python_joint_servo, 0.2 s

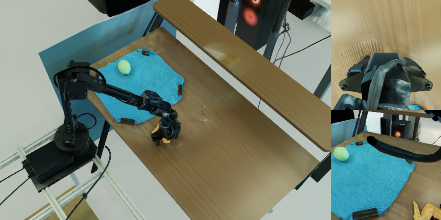R joints -36 7 25 1 56 63, 238 -172 14, 1 -2 -100, -99 17 -1, 55. Camera -90 -608 980, 33 45 -83, 80 -60 0
arm.servo_j([-0.624, 0.118, 0.443, 0.013, 0.971, 1.108])
arm.gripper.move(0.055)

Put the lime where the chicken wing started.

arm.servo_j([-0.615, 0.034, 0.370, 0.011, 1.134, 1.114])
arm.gripper.move(0.056)
